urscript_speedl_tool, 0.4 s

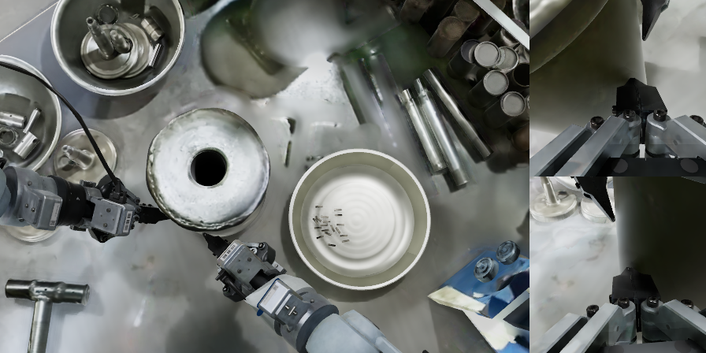R -86 1047 70, -63 58 53, 63 -2 77, 0. L -144 1035 99, 75 66 -4, -23 19 -95, 0. Camera 1160, 0 99 15, 100 0 0

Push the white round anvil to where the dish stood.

speedl(in_tool([-0.027, -0.072, -0.007, 0.12, -0.05, 0.02]), a=5) # right
rq_move(255) # right
speedl(in_tool([-0.035, 0.063, -0.012, -0.11, -0.06, -0.04]), a=5) # left
rq_move(254) # left
